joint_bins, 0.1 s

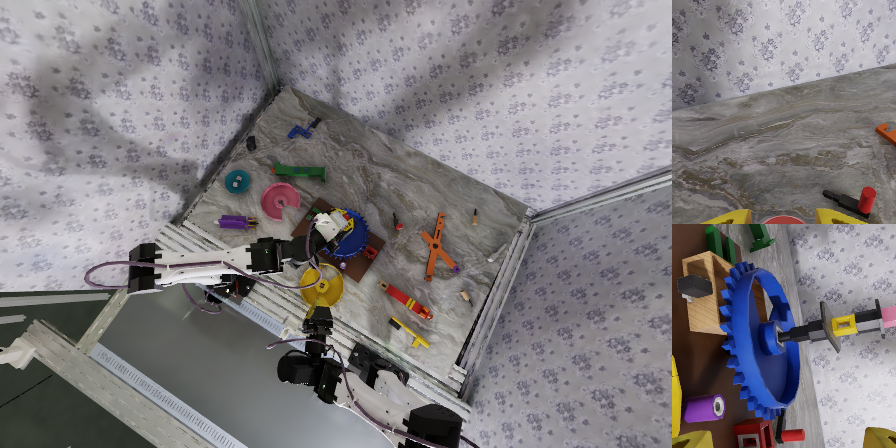R joints 104 71 28 -2 73 -30, 95 -29 155, 87 44 -21, 31 -17 93, 50. L joints -54 80 56 8 -31 -8, 331 16 271, 91 -34 -23, -35 -94 1, 19. Camera 168 -44 942, 20 11 -97, 50 -87 0

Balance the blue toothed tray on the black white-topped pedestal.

128 128 128 128 128 128 136 128 128 128 128 128 128 0
